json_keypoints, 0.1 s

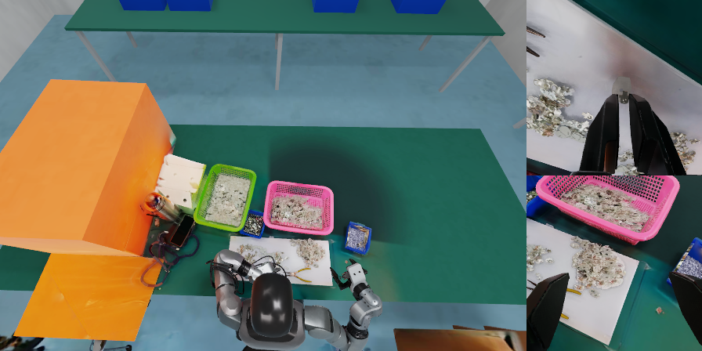R 177 -274 214, 74 32 -59, 40 -92 0, 82. L 146 19 26, -1 -1 -100, -50 87 0, 8. Camera 74 36 1164, 46 2 -89, 5 -100 0
{"right": {"points": [87.9, -312.9, 285.4, 156.1, -227.8, 214.0, 197.0, -321.0, 214.5]}, "left": {"points": [147.8, 19.9, 146.1, 139.3, 31.4, 26.1, 153.2, 7.0, 26.1]}}

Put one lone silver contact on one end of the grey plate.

{"right": {"points": [87.9, -312.9, 285.5, 156.1, -227.7, 214.1, 197.0, -320.9, 214.6]}, "left": {"points": [145.8, 18.0, 142.3, 138.7, 29.1, 22.3, 149.8, 5.8, 22.3]}}
